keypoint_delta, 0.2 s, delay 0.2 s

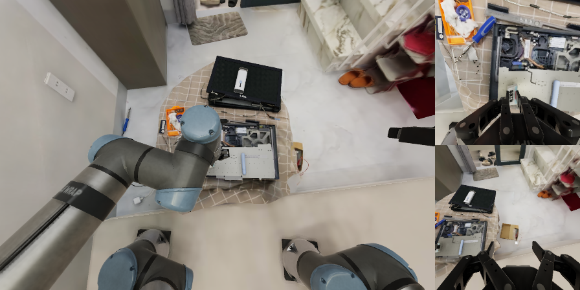R 400 303 124, 3 88 48, 100 -1 -6, 88. L -41 559 128, -1 100 1, 100 1 7, 19. Camera 628, -3 95 32, 100 3 0

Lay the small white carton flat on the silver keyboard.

L512521490506500496496500501
